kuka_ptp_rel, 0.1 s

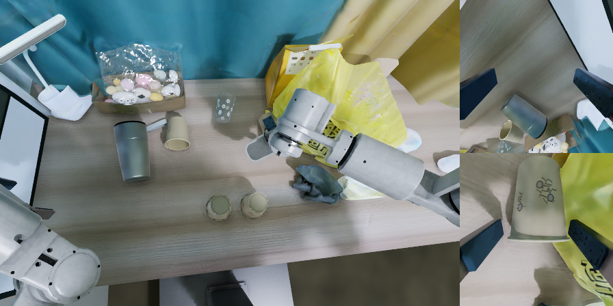R joints -13 107 -2 -36 51 79 37, 572 -150 48, 42 -24 -88, 27 -88 38, 79. L joints 20 107 50 81 -123 126 -97, 412 429 178, 2 1 -100, 64 77 2, 94. Camera 312 75 704, 30 -12 -94, -10 -99 10

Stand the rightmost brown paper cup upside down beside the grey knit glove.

R: PTP_REL {A1 -0.11, A2 0.06, A3 -0.02, A4 0.13, A5 -0.06, A6 -0.11, A7 -0.02}
R: GRIP(78.4)
